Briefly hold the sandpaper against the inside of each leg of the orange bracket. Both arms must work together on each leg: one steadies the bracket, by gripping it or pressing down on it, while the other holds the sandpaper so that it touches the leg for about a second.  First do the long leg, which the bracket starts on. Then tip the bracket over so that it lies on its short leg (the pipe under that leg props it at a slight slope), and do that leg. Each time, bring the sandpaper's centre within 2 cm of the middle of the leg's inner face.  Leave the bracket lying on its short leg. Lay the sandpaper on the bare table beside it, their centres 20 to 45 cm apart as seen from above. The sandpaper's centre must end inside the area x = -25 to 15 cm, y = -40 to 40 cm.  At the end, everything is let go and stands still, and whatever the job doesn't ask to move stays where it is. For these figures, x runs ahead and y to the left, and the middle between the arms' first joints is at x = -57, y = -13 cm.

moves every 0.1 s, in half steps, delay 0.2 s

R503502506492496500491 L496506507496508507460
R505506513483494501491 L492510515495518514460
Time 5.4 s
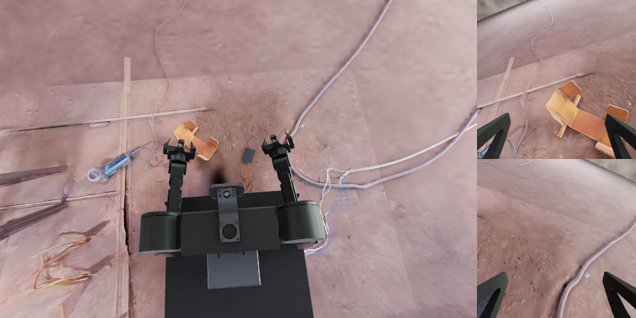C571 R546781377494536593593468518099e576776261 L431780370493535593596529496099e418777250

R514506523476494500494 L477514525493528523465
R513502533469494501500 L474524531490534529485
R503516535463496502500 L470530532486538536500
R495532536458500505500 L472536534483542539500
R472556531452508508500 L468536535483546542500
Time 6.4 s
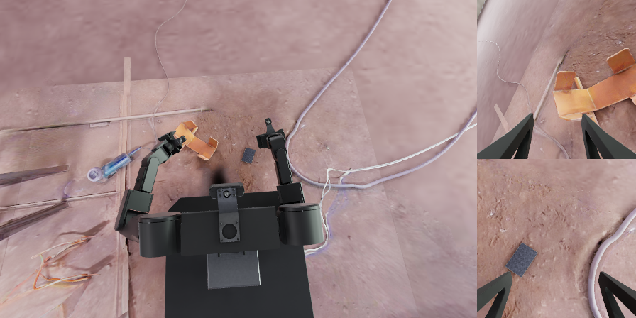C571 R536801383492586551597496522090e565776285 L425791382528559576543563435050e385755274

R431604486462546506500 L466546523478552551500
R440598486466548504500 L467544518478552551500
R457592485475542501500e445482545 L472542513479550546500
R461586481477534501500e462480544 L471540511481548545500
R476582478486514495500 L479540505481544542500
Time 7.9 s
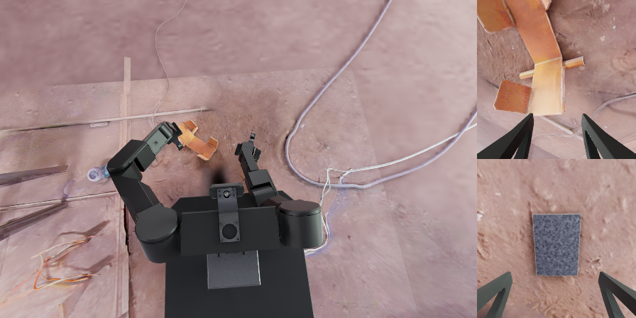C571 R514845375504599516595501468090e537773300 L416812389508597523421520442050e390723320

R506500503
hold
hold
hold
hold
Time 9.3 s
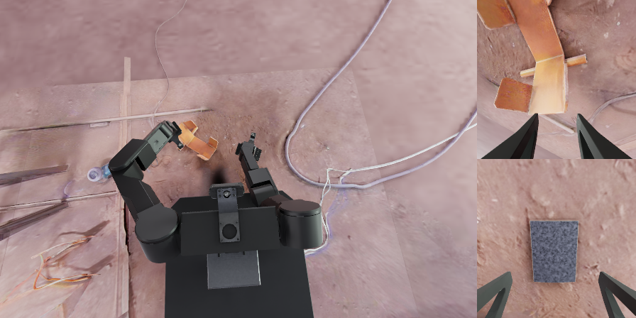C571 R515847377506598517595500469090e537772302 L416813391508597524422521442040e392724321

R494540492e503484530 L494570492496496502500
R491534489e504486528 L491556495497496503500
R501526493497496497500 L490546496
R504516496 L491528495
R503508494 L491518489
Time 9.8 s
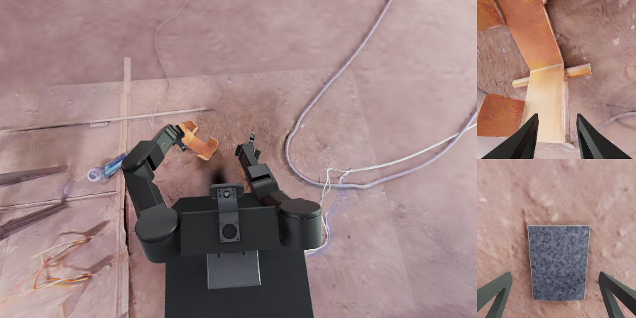C571 R514854377505598517595501468090e537769308 L418826393508597524422521441039e400730324

R498504496 L494510489
R497502497 L497510489
R497502497 L495508490
R497502497 L497508492
L497508492
L497504494
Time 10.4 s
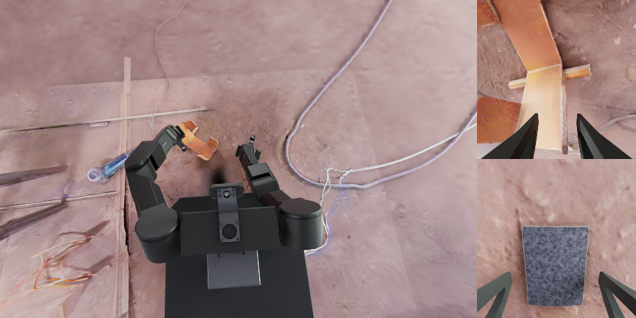C571 R515855377505599516595500469090e537768310 L417828393507597524422520440039e402732324

L497502497
hold
hold
R499500499500500500460 L497500500500500500460
R499502499500500500460 L500500500500500500460
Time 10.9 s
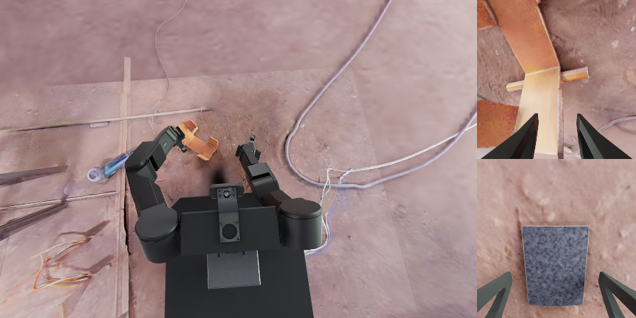C571 R514856377505599516595501469090e537768310 L417829392507597523422520440039e402732324

R499502499500500500474 L500500500500498500475
R499502499500500500490 L503498503
R499500499500498500490
R499500499500498500490
R499486499 L501480501
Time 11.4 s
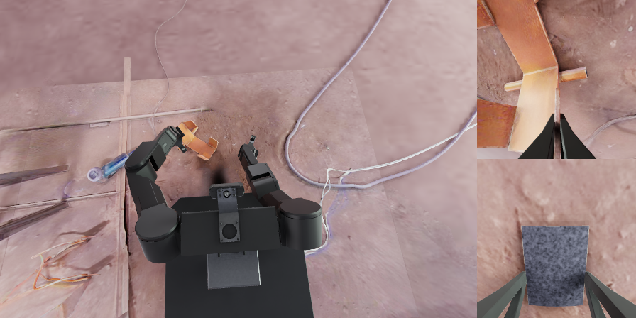C571 R515856377505599516595501468060e537769309 L416829392507597523422519440005e402732324

R499472499 L501460501
R502454507 L513434498
R507450501 L520412502
R512436505 L555404505510496495496
R510426509507500498490e538510486 L594402510514490494496
R510416512507498498490e545506492 L636412511516492488496
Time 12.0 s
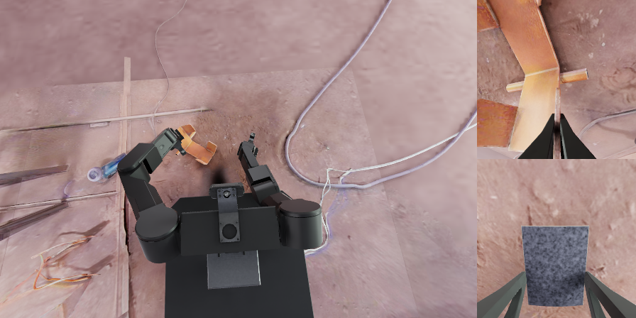C571 R514847376504599514595501469060e539771305 L416824383501599516425511435005e396731321

R516412512508490497490 L661424501516494482495
R516414506510474501490 L681438492516498482495
R517420499509456502490 L685442487515498484495
R531428496510448501490 L681442489515496484495
R535432494511448502490 L672442492516494482495
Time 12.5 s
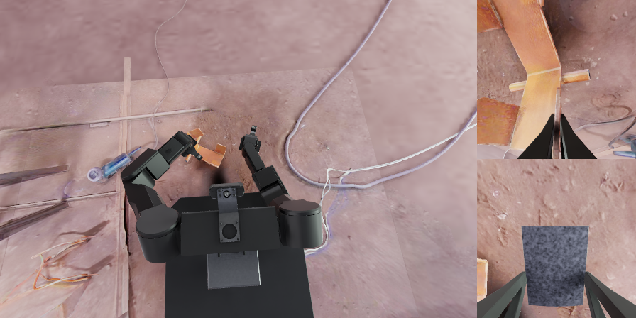C571 R516827377501599516598502481060e550772303 L437819371494598516434509425005e399740315

R535440486511446502490 L668442494518492481495
R533448482509444502490e605474495 L664444490516490482495
R537460477507442501490e606464499 L661448487516490482495
R546464480510440498490 L644452493515490487495
R541472478510442501490 L627462494515484489495
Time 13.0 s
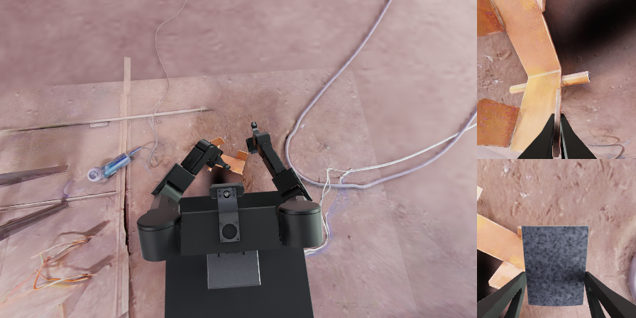C571 R523813375487597519595506531060e573768301 L470818357495598517441510420006e421762305

R537480474508442500490 L620468490511484488495
R536492473507442498490 L613474489511484488495e585520478
R534496477507444501490e572440517 L607476495509484487495e564506496
R532502480507444501490e559440524 L576482512512496492495
R539514481507444495490 L553492522512500492495
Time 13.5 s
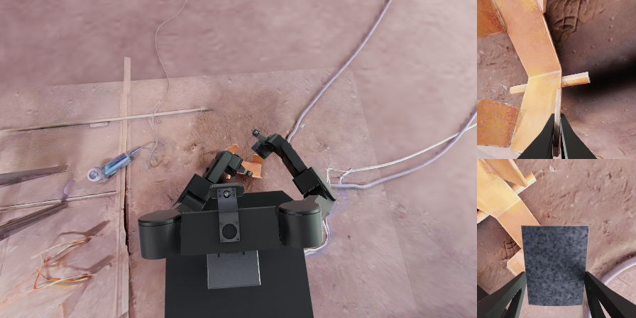C571 R531809367474595515564505577060e594758300 L494821347493598517454512412006e442772295

R530526479503448497490 L530490527511504497495
R525532479503450497490 L516486530510504498496e482476546
R522548479503466497490 L510484531511502497496e477474546
R522562476501480496490 L504484531511504499496
R510578468498490496490 L508486524510502498496
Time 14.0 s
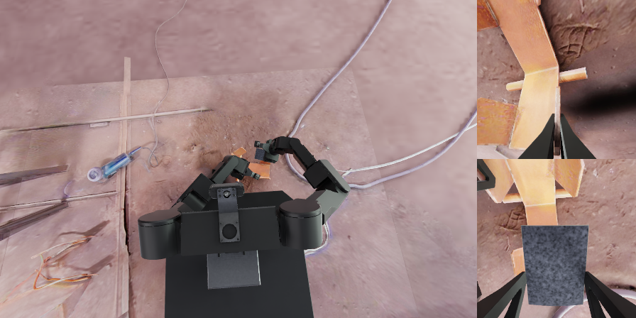C571 R535813362466594506519501598060e602748306 L502826345495598518457515411005e443771297

R499586469 L507488522507502498496
R486588465 L502492518507500498496
R483588463494498500490 L499496516507500498496e484488521
R489578474 L496498510e481488518
R496570478494500497490 L491498510
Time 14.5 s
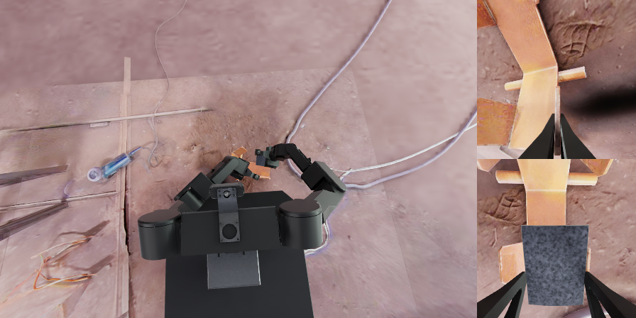C571 R537829359467594506513498599060e599751306 L502828346496598521456517412005e441770300

R496560480494500497490 L490504505
R495550485 L487510502
R497530489 L489508503
R498514490 L489506503
R495506493 L490508502
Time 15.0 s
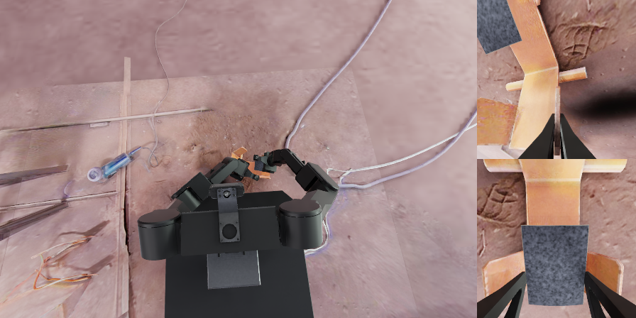C571 R536843356467594505513500599060e593755307 L502828346498597523456520413005e438769301

R495504493 L489508503
R495504493 L487508502
R494504495 L489506503
R496502496 L490508502
R494502497 L490506502
R496500499 L489506503
L489506503
L490508502
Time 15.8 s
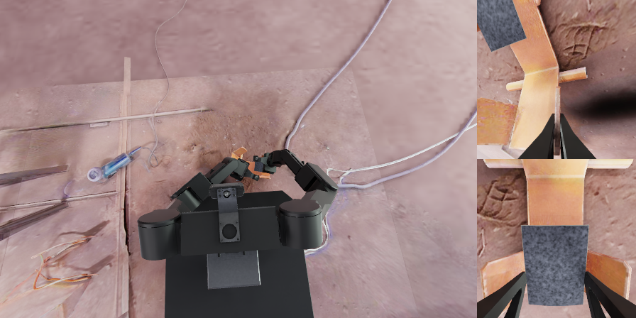C571 R536844356467594504513500599060e592755308 L502828346498597524456520413005e438769301

L489508503
L490508502
R490508502 L494504500
R482514502 L500502500
R469524501
R468530503
R476530505
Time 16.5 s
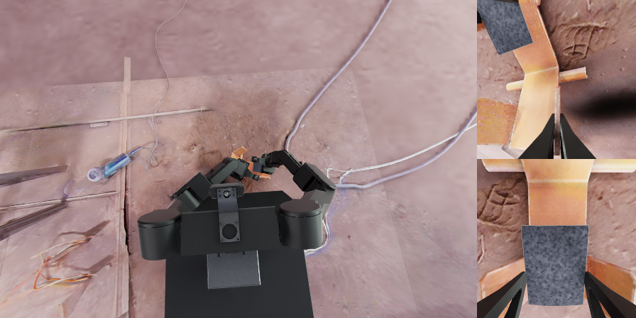C571 R533846355467594504513500599060e590756308 L502828346498597524456520413005e438769301

R485524511
R499514516
R506512511 L497504500
R508510510
R505508510 Le496494510
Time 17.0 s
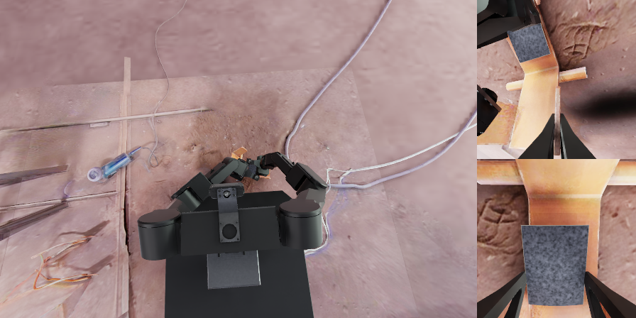C571 R527852355467594503512501599060e583759310 L502828346498597524456520413005e438769301

R503508508 Le496492513
R503510508
R505512507
R505512507
R505508507
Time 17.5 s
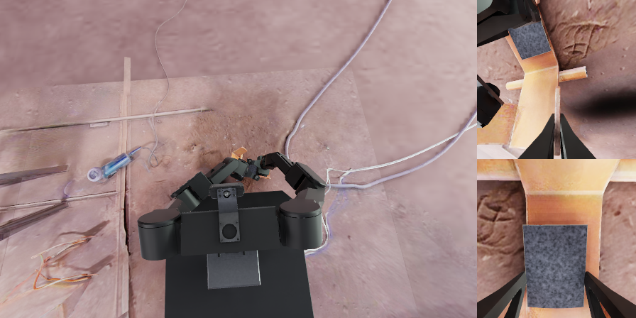C571 R527854355466594503512501599060e582759311 L502828346497597524456520413005e438768302

R506506505
R505506507
R506506505
R505506507
R506506505
R505506507
R505506507
R505506507
R506506505
R506506505
R505506507
R505506507
R505506507
R505504507
R505504507
R505504507
R505504507
R505504507
R507494507502500504490 L500500500
R510484509503500508490
R515474511503502511490 L497500500498500496496
R520466510503502514490 L494500500498500493496
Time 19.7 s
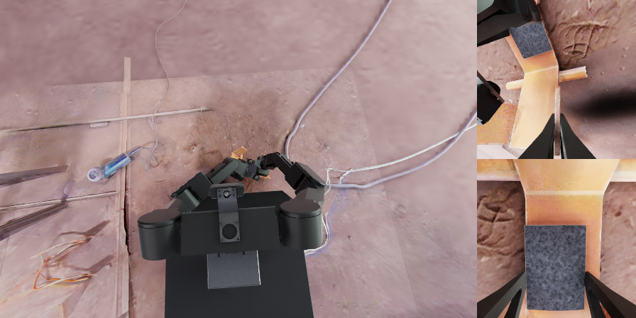C571 R527854355464593503512501599060e582758311 L502828346496597524456520413005e437768302

R519456509502502513490 L485500502497500486496
R515446511502502510490 L478500504498500479496
R496436513503500506490 L465502506497500473496
R488432508 L458502508497500470496
R471430506501500501490 L451504509499498469496
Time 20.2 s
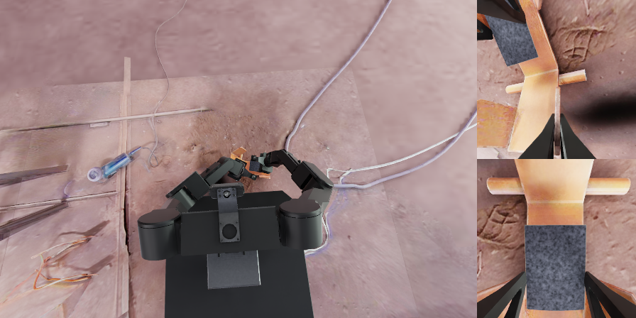C571 R529844358456590504512501599060e589756310 L500828346509597521458523412005e431767302

R462432506501500499490 L444508511498498466496
R447436508501500496490 L440516510496498463496
R433440512501500493490 L437520510496498463496
R407450513501498493490 L437528510496496463496
R397458515501496493490 L438532511493496464496
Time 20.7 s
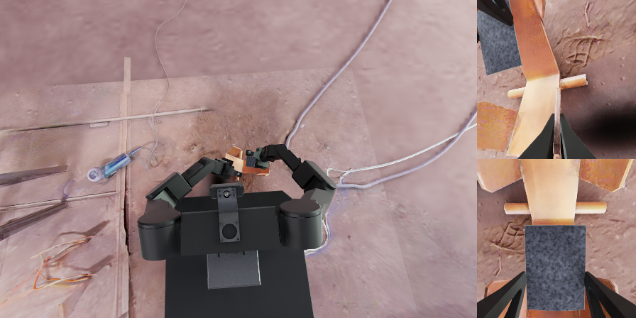C571 R522830359463593504513501599060e589755310 L492829347544588517467533412005e412762300

R401470523502498491490 L441538511493496464496
R406486525502498489490 L442542510493496464496
R417512516498498485490 L448546509493496466496
R430530514496500483490e408508530 L454548509493496469496
R450540514496502483490e416504524 L461548507493496475496
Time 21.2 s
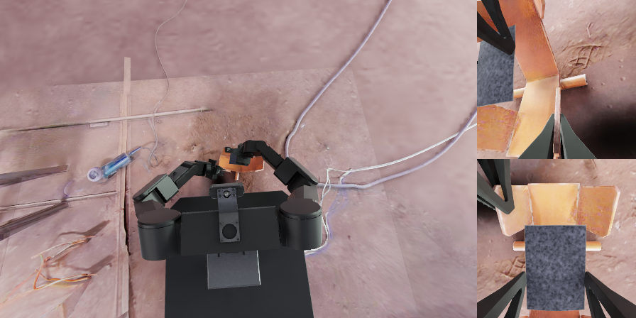C571 R499825361473596503512500599060e573759316 L481834348577563512482539410005e403759298

R459546512495504485490 L466548507493496478496
R477548514498502485490 L472546507494496483496
R486550512498502487490 L478544507494496486496
R498546509498502493490 L487530505497498492496
R507542507 L493524505496498499496
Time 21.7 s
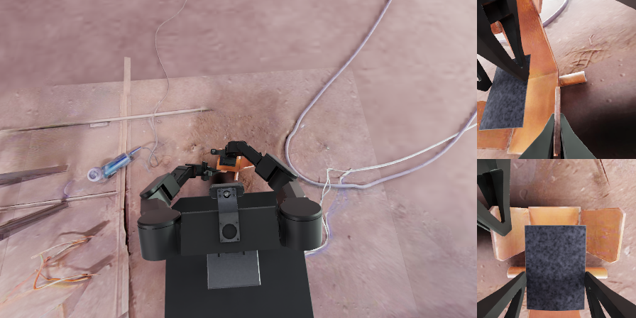C571 R485835363485599501511500599060e553760322 L475841349591539511494539408005e409760301

R513522509 L500510503
R512506508 L500508503
R502496510 L501506501
R502494510 L501506501
R502494510 L501506501
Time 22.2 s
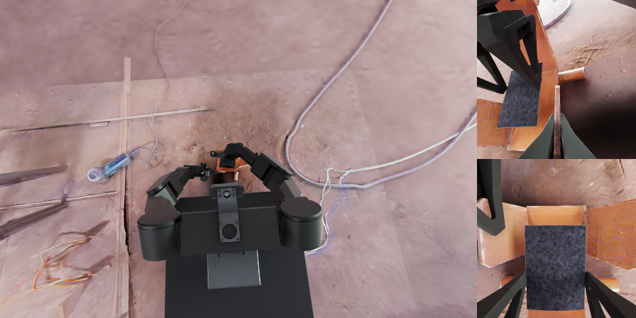C571 R485842363487599500512501599060e548759323 L473844349593535511497538407005e415761304

R502494510 L501506501
R500496508 L503506503
R502498504 L501506501
L501506501
L503506503
L503506503
L501506501
L501506501
R503514497 L501504501
R504528496 L500504500
R508536491498498496490
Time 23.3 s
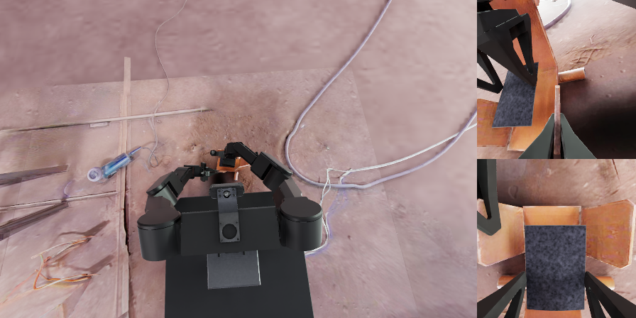C571 R485842364486599501512501599060e547758324 L473844349593535511497538407005e415761304

R507536493498498493490
R503524497
R503514500
R504510501
R506510503
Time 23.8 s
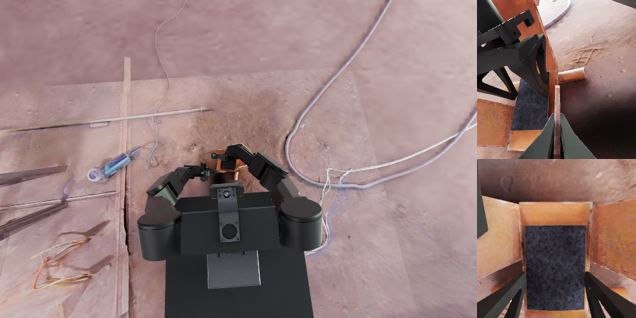C571 R486849362488599500512501599060e543758325 L473844349593535511497538407005e415761304

R501508501
R497506500
R499508499
R500512497
R501510496
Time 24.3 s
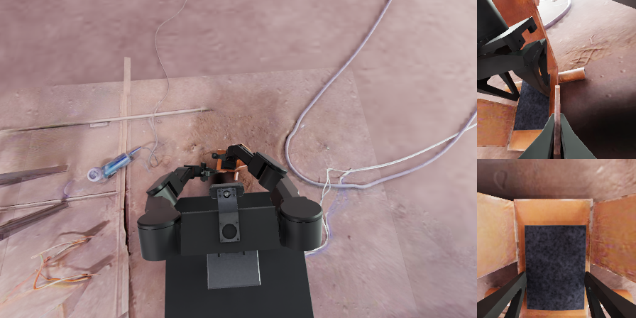C571 R487850363488599501512501599060e542757325 L473844349593535511497538407005e415761304

R503508494
R503506494
R503506494
R503506494
R503506494
R503506494
R503504494
R503504494
R501504496
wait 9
R493476502
R487450502
R475416504500500508490
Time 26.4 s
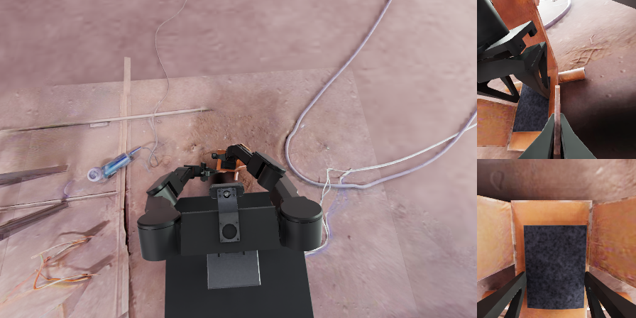C571 R487851363490600501511500599060e542757325 L473844349593535511497538407005e415761304

R468394503502500510490
R469370501503500511490
R472352501505498513490
R504344504508506512490
R533344503509516514490
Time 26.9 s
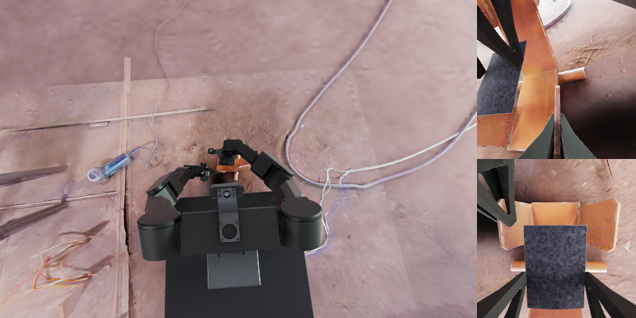C571 R485829363493600499512502599060e551759322 L473844349593535511497538407005e415761304

R564378507516550518490
R577406511522580517490e586526435
R592440509521588519490e579526428
R604454519523584516490
R609484529521590519490
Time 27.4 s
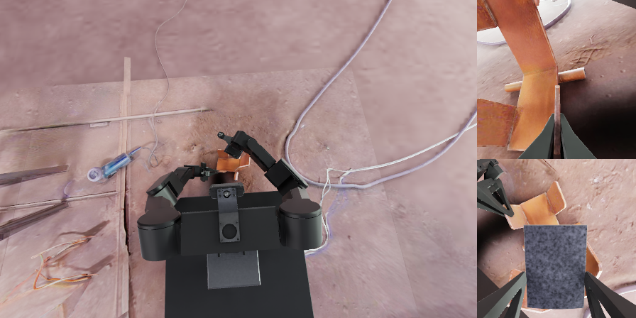C571 R499801366489598513556495583060e566765312 L473844349593535511496538407005e415761304

R609508538519590518490
R610542546515590516490e498526446
R603568553515590516490e471524463
R591606551506560508490
R581632544498532509490
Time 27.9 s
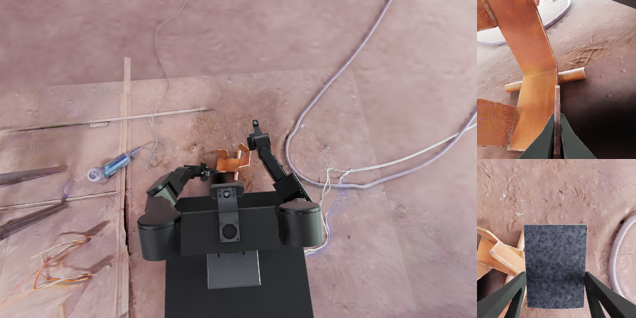C571 R527803378498592540599496512060e572771297 L473844349593535511496538407005e415761304

R578640539493516502490
R572632536493508499490
R550610537496504502490
R541602529496506502490
R528588514493504502490
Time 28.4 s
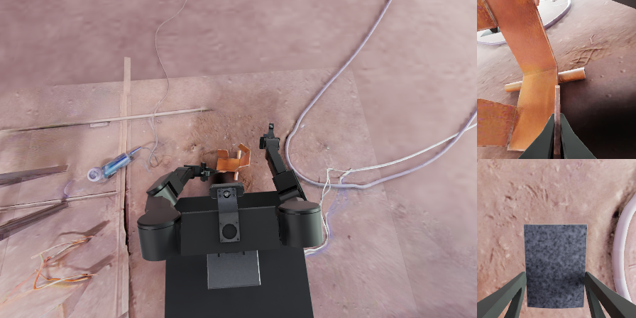C571 R544834389503590542600500492060e568771299 L473844349593535511496538407005e415761304

R520574508493504502490
R512546508
R506528503497504503490
R497516503
R495508509
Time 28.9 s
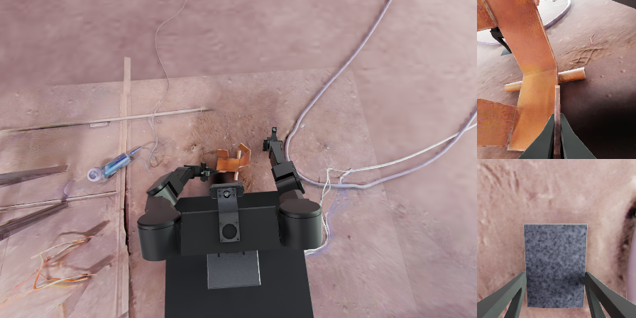C571 R550852392505591540600499492060e564766310 L473844349593535511496538407005e415761304

R494498513
R493494510
R492492509
R492492509
R492492509
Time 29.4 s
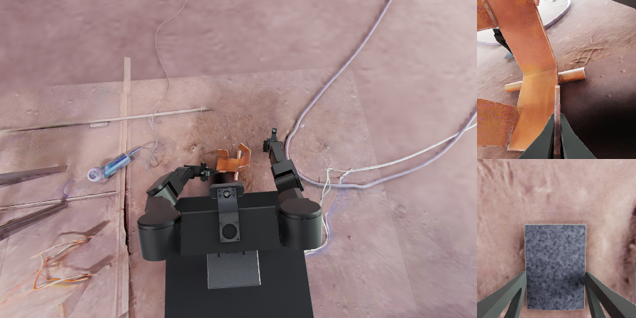C571 R550855392505592539600499492060e563765312 L473844349593535511496538407005e415761304

R492492509
R493494507
R496496504
R499496504
R499496504
R499496504
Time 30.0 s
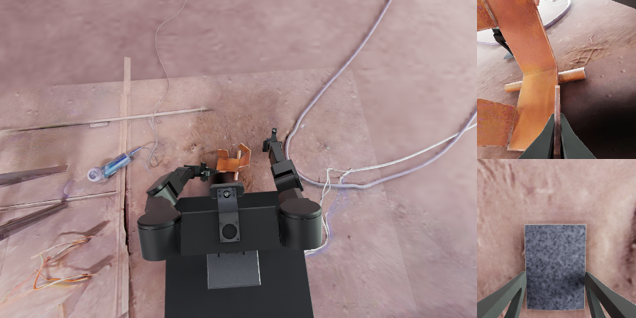C571 R549855392504592540600500491060e562765312 L473844349593535511496538407005e415761304

R500498503
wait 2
R500498500500500500525 L500502500500500503526
R500498500500500500525 L500500500500500503526
R500484500500500500518 L486486495501502499520
R504470496 L467476494
R503446497 L437458492
R515444481 L427448485
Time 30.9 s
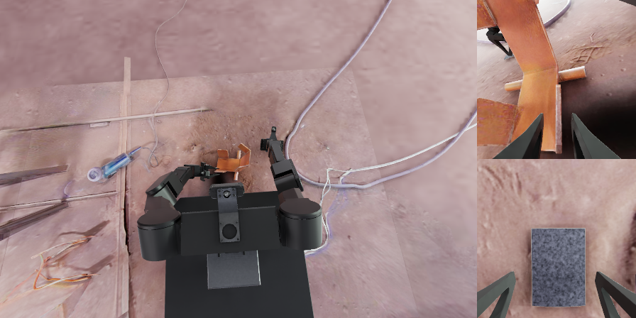C571 R548851394503592540600501490083e563766311 L472844350592537511496538408029e412760303

R517438478 L437430480
R512430481 L454422482
R506438484506498497500 L474424484503502494500
R506454484 L482436487503502494500
R508480485 L497460492503502494500
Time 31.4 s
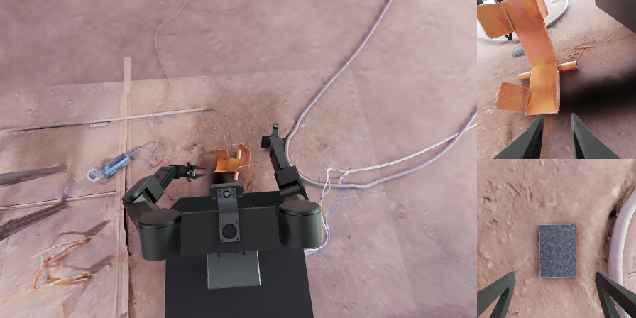C571 R549836391503592540599502490083e569770301 L455832346591539511495537407029e393753295

R511498488 L504482496
R514508488 L507492495
R512510487 L506494497
R513510485 L506494497
R509508490 L504494498
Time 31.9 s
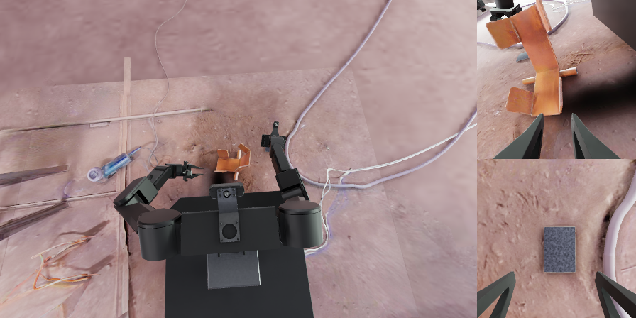C571 R548831390502591542599502490083e571771298 L453826345592538510495538408029e388750292

R504504496 L503496500
hold
hold
hold
hold
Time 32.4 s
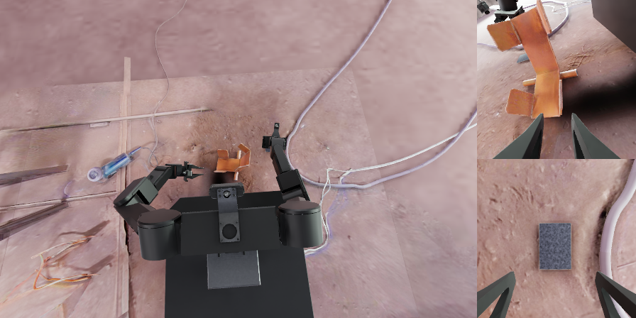C571 R549832389503591541600501490083e571771298 L454825344592537510495538408029e388750292

hold
hold
hold
hold
hold
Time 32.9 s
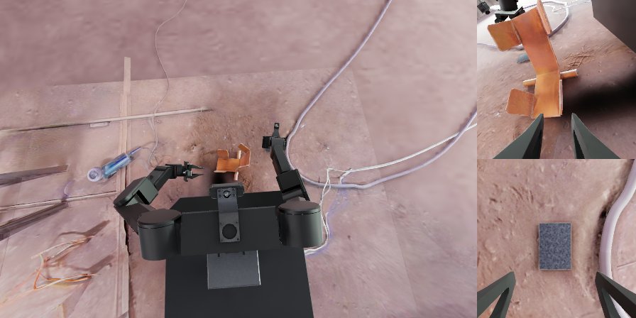C571 R549832389504591541600501490083e571771298 L454825344592537511495538408029e388750292

hold
hold
hold
hold
hold
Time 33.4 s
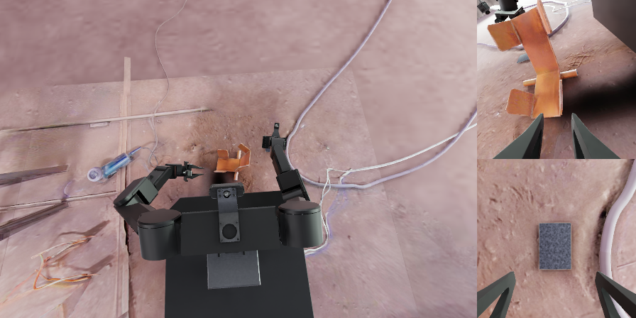C571 R549832389504591541600501490083e571771298 L454825344592537511495538408029e388750292

done
